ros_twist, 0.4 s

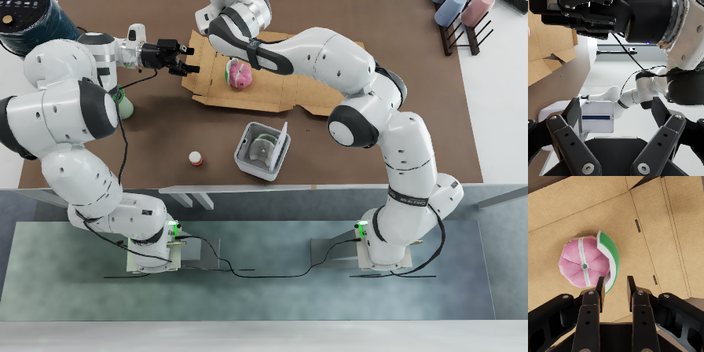R 563 133 141, 5 9 -99, 47 88 10, 28. L 467 216 237, -14 -99 0, 0 0 100, 88. Camera -156 16 1131, 27 0 -96, -1 -100 0

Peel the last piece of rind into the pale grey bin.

right_twist: {linear: {x: 0.000, y: 0.001, z: -0.029}, angular: {x: 0.00, y: 0.00, z: 0.11}}
right_gripper: {position: 0.028}
left_twist: {linear: {x: 0.000, y: 0.000, z: 0.000}, angular: {x: 0.00, y: 0.00, z: 0.00}}
left_gripper: {position: 0.088}
